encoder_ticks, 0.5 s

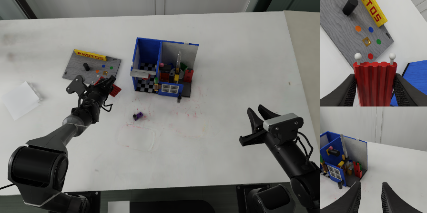R joints 17 32 -35 -2 30 3, 223 -231 305, 89 25 -38, 27 -96 -1, 25. L joints -15 98 -41 -21 -11 -37, 409 227 94, 73 -7 -68, 45 -70 56, 45. Camera 4 38 957, 35 -2 -94, -3 -100 1
2247,2412,1650,2028,2388,2078,25,1878,3161,1581,1807,1926,1626,45

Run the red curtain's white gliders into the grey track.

2247,2412,1650,2028,2388,2078,25,1817,3156,1653,1815,1696,1818,0
